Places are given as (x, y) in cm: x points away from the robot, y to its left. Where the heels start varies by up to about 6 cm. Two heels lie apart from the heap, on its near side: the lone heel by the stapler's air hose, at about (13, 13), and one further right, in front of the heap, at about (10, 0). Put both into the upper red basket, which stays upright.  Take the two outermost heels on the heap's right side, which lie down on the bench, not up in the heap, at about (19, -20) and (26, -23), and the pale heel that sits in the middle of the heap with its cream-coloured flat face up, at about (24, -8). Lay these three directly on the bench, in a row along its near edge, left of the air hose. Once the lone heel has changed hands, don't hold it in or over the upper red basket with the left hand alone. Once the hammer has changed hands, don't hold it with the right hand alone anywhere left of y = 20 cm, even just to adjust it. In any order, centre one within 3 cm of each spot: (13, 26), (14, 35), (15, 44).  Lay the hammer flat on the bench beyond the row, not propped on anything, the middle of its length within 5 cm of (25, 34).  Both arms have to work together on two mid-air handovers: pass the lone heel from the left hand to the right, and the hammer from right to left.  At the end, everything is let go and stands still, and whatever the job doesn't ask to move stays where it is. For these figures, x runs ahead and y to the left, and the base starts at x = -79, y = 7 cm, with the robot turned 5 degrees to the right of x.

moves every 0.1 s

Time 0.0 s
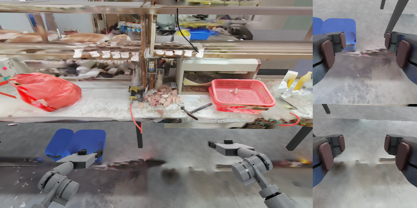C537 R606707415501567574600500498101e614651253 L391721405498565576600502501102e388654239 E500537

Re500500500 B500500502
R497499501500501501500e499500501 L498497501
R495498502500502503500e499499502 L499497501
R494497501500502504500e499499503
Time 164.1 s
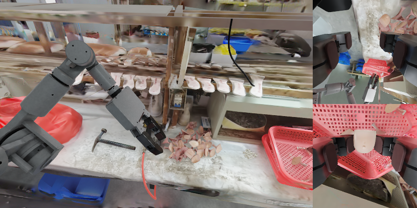C537 R680638352495597522412506452045e681589271 L504630353560577476521514597079e393587324 E500537

R547544468485494493500e501501497
R536533471488495495500e500501498
R522519481492497497500e500500498
R509507492497499499500e500500499
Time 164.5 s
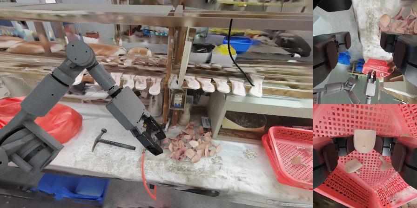C537 R692649342500600507416504446045e681589271 L504630353560577476521514597080e393587324 E500537

R502501498
hold
hold
hold
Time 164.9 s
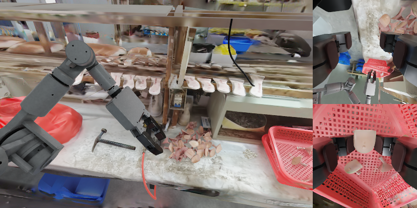C537 R693649342501600507416504446045e681589270 L504630353560577476521514597079e393587324 E500537

hold
hold
hold
hold
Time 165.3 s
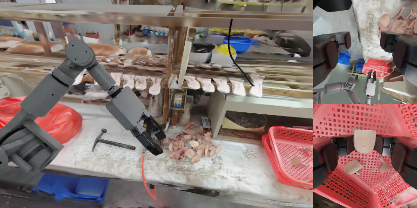C537 R693649342501600507416504446045e681589270 L504630353560577476521514597080e393587324 E500537

hold
hold
R500500501500500500531 L496503503504503501500
R500500500500500500531 L492507505507505502500
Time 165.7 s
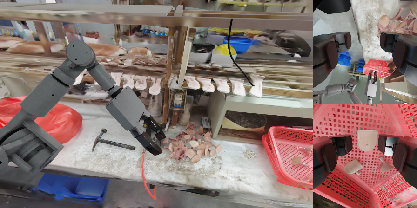C537 R693649342501600507416504446070e681589270 L503631354559578477523511597078e393587324 E500537

R500500500500500500509 L490508506507506502500
L492506505506505502500
L492506506506505502500
Re496505505 L491508506507506502500e505504499
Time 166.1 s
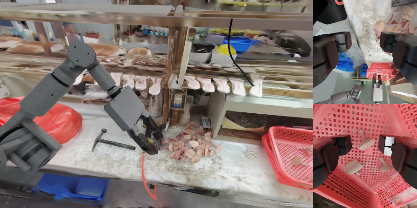C537 R693649341501600507416504446073e681589271 L499634357554582481531502595080e392586324 E500537

Re496506505 L490508506507506503500e506505499
R498501501 L494506504505505502500
L493505505506505502500
L491506506507506502500
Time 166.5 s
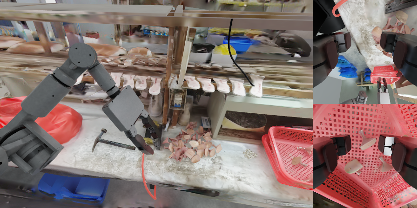C537 R693649342501600507416504446073e680590271 L496637359550585484539494592079e393587324 E500537

L490507507508506502500
L492505505506504502500
R500494499 L494503504504503501500e504505499
R500488499e496499510 L494503504504504501500e505505498
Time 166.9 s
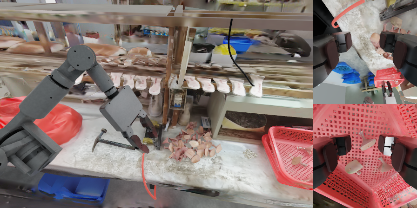C537 R693648341501600507416504446072e680590272 L492639362547588489545487588079e392587324 E500537

R500485500e495498512 L496502503504504501500
R498485502 L495502504504503501500
R499485501 L494502504504503501500
R500486500 L493502504504504502500
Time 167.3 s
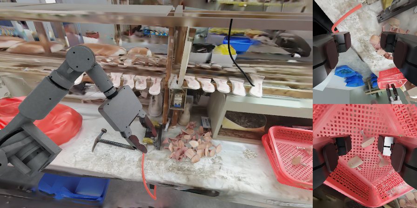C537 R693642341501600507416504446073e679588276 L490640363545589491550483585080e392588324 E500537

R500491500 L496502502503502501500
R500491500502500500500 L496502503503502501500e505504499
R500488500504500500500 L494501505504504502500e506502500
R500486500505500500500e500504499 L495500504504505502500
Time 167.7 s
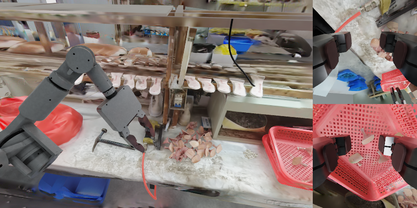C537 R693637341501599510416506446073e679587276 L487640365543590494555480581078e393588324 E500537

R500485499505500500500e499504500 L493501504504505502500
R499486501505500500500 L493501505505505503500
R500492500503500500505 L496501503503503502500
R500491500504500500500 L496500503503503501500
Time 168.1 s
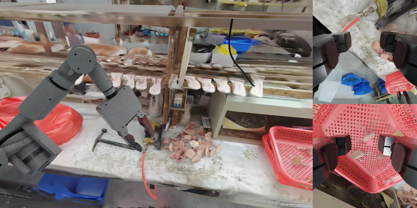C537 R693632341501599517416509446073e679588275 L485641366540592496560477576080e393587324 E500537

R500488500505501499500 L493500505504504502500e504502499
R500486500506501499500 L492500506505505503500e506502500
R500486499506500500500 L494499505504505502500
R501487499506500500500 L494499505504504502500
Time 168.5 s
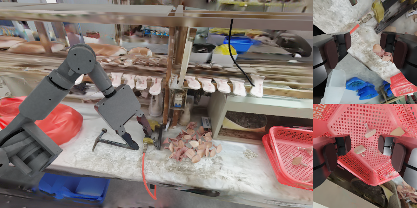C537 R693627341501597525416515448074e681589272 L482641368536593500566474570079e394587324 E500537

R501488500506500500500 L494499505504504502500
R500489500505500500500 L494499504504504502500
R500490500504500500500 L494499504503504502500
R500491500504500500500 L494499504503503502500e505503499
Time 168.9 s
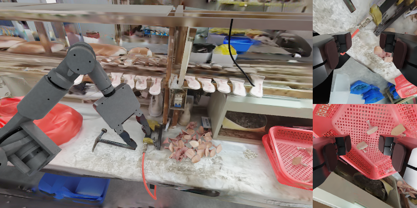C537 R693622341501595532416518448073e682589269 L479640370533594503571473565079e393586324 E500537

R500492500504500500500 L495499504503503502500e506504499
R500493500504500499500e505499488 L498499502502503501500
R500493500503501499500e505498488 L497499502502502501500
R502494498502501500500 L496500502502502501500
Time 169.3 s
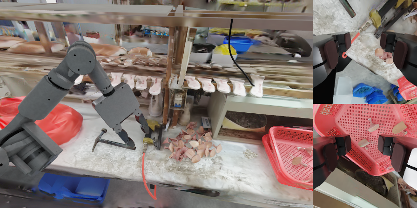C537 R693619341502593536416521450073e683589266 L478640371532595505574472561080e394587324 E500537

R501496499 L498500502
L498499502502502501500
L497499502502502501500e505505499
Re503498493 L496499502502502501500e506505498
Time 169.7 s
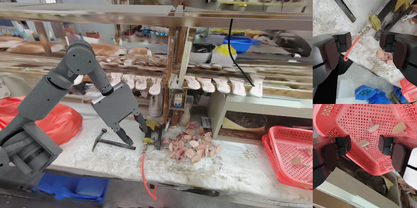C537 R693619341502593537416521450073e684589265 L476639373530595507576472559079e394587324 E500537

Re504498492 L499499501
L498499502502502501500
L498499502
L498500502501501500500
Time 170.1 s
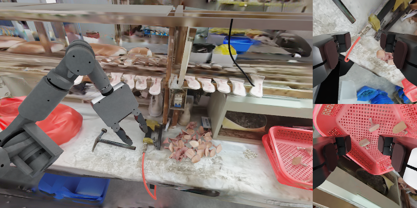C537 R693618341502593537416521450073e684588263 L476639373530595508578471556080e395588324 E500537

L498500502501502500500
L498500501501502501500
Re503498492 L498499501e505503499
Re504497491 L498499502501501501500e505505499
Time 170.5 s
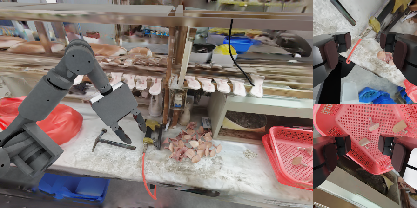C537 R693618341502593537416521450074e685588262 L474639374529595509579471554078e395588324 E500537

L499499501
L499500501502501500500
L498500501
L498500501501501501500
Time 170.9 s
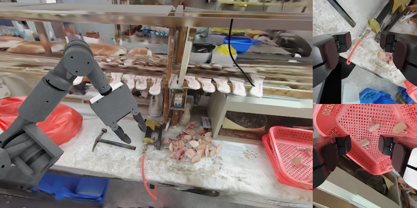C537 R693618341502593537416521450073e685587262 L474639374529595510580470552080e395589324 E500537

L498500501501502501500
L498499501
L499499501
Re502499494 Le504502499
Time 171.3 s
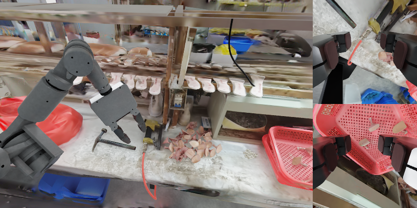C537 R693618341502593537416521450073e685587261 L473639375528595511581471551079e395588324 E500537

Re502499495 Le504503499
hold
hold
hold
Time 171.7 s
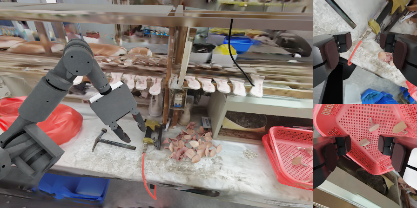C537 R693618341502593537416521450073e686587260 L473638375528595511581470551079e396589324 E500537

hold
hold
hold
hold
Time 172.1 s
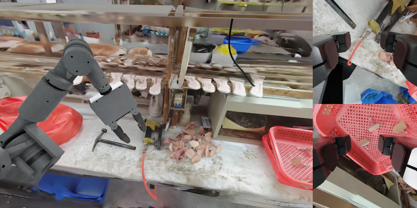C537 R693618341502593537416521450073e686587260 L473638375528595511581470551080e396589324 E500537

hold
hold
hold
hold
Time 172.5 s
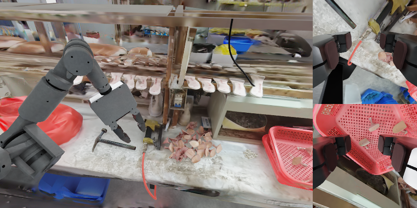C537 R693618341502593537416521450073e686587260 L473638375528595511581470551079e396589324 E500537

hold
hold
hold
hold
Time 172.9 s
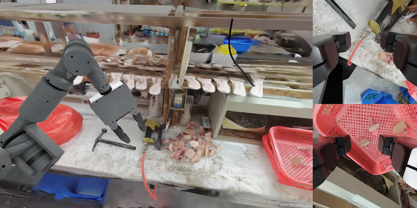C537 R693618341502593537416521450073e686587260 L473638375528595511581470551080e396589324 E500537

hold
hold
hold
hold
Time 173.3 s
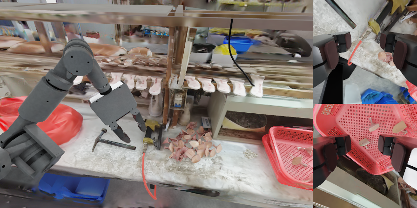C537 R693618341502593537416521450073e686587260 L473638375528595511581470551078e396589324 E500537

hold
hold
hold
hold
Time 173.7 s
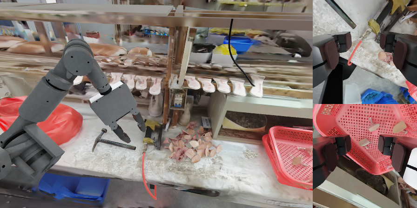C537 R693618341502593537416521450073e686587260 L473638375528595511581470551079e396589324 E500537

hold
hold
hold
hold
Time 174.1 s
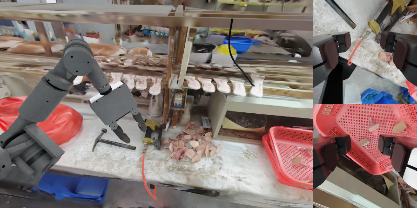C537 R693618341502593537416521450073e686587260 L473638375528595511581470551079e396589324 E500537

hold
hold
hold
hold
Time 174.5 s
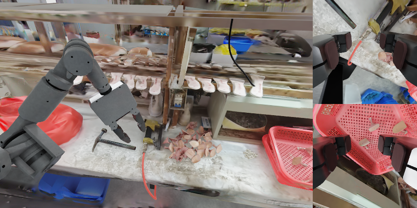C537 R693618341502593537416521450073e686587260 L473638375528595511581470551079e396589324 E500537

hold
hold
hold
hold
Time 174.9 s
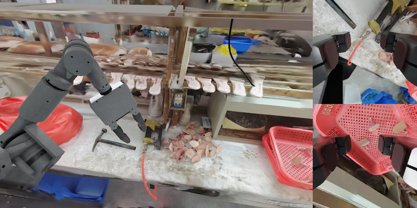C537 R693618341502593537416521450073e686587260 L473638375528595511581470551080e396589324 E500537

hold
hold
hold
hold
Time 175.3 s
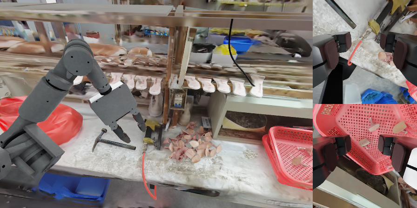C537 R693618341502593537416521450073e686587260 L473638375528595511581470551078e396589324 E500537

hold
hold
hold
hold
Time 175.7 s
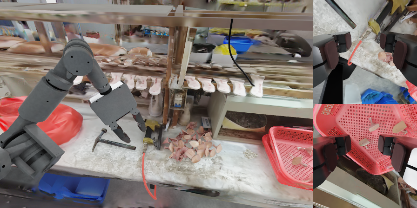C537 R693618341502593537416521450073e686587260 L473638375528595511581470551080e396589324 E500537

hold
hold
hold
hold
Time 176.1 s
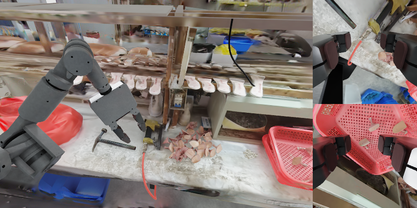C537 R693618341502593537416521450073e686587260 L473638375528595511581470551079e396589324 E500537

hold
hold
hold
hold
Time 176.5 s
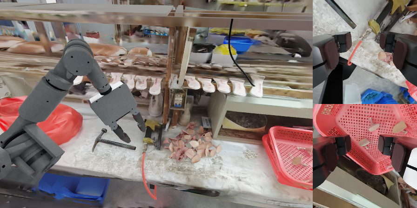C537 R693618341502593537416521450073e686587260 L473638375528595511581470551079e396589324 E500537

hold
hold
hold
hold
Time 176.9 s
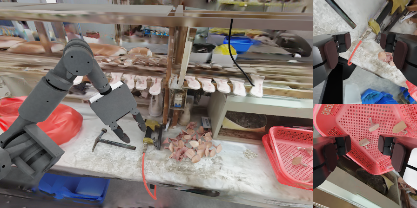C537 R693618341502593537416521450073e686587260 L473638375528595511581470551080e396589324 E500537

hold
hold
hold
hold
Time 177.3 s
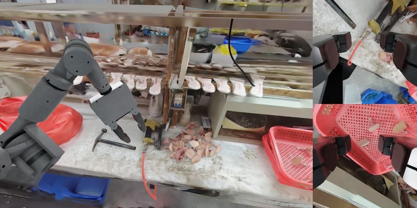C537 R693618341502593537416521450073e686587260 L473638375528595511581470551079e396589324 E500537

hold
hold
hold
hold
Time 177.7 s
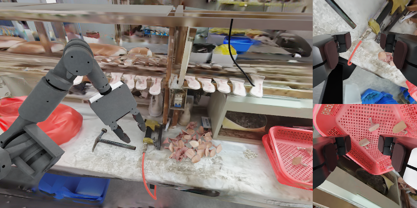C537 R693618341502593537416521450073e686587260 L473638375528595511581470551080e396589324 E500537

hold
hold
hold
hold
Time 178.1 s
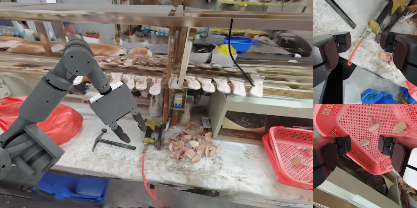C537 R693618341502593537416521450073e686587260 L473638375528595511581470551079e396589324 E500537

hold
hold
hold
hold
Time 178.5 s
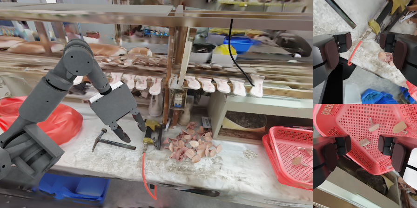C537 R693618341502593537416521450073e686587260 L473638375528595511581470551079e396589324 E500537

hold
hold
hold
hold
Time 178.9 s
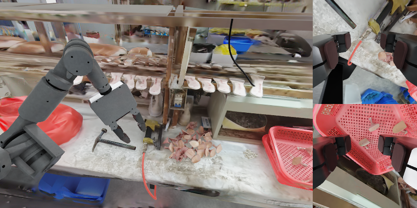C537 R693618341502593537416521450073e686587260 L473638375528595511581470551079e396589324 E500537

hold
hold
hold
hold
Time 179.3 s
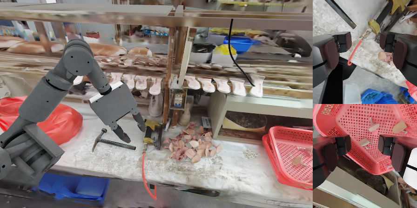C537 R693618341502593537416521450073e686587260 L473638375528595511581470551079e396589324 E500537

hold
hold
hold
hold
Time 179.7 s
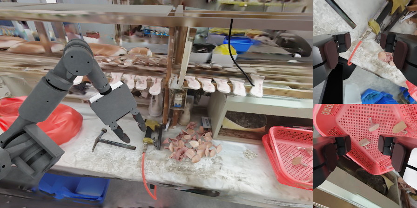C537 R693618341502593537416521450073e686587260 L473638375528595511581470551080e396589324 E500537

B498495499
B497490498
B495486497
B494483497
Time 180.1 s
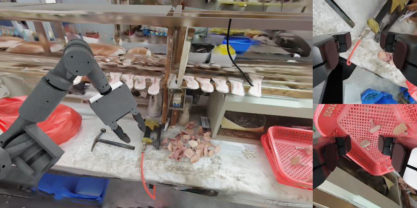C537 R694621337502593537416521451073e687589257 L475641373528595511581470550078e397591322 E500537

B493482496
B493482495
B493481495
B493481495
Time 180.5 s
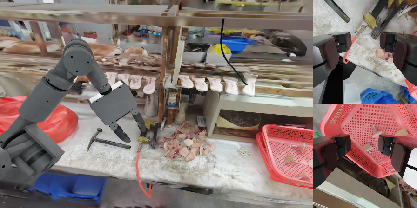C536 R698619338502593537416521451073e690587257 L478639373528595511581470550080e401589322 E500537

B493481495
B493481495
B493482495
B493482495
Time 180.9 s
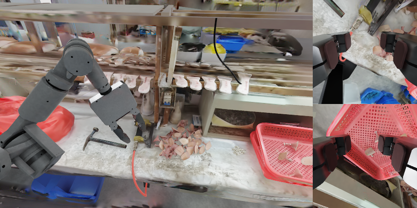C537 R697620338502593537415521452073e689588257 L478640376528595511582470549079e400590326 E500537

B493482494
B493482495
B493482495
B493481495
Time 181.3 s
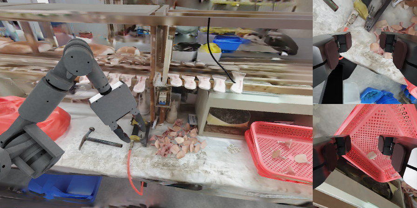C538 R694621336502593537415521452073e685590256 L475641374528595510582470549079e396591325 E500537

B493481495
B493481495
B493481495
B493482495
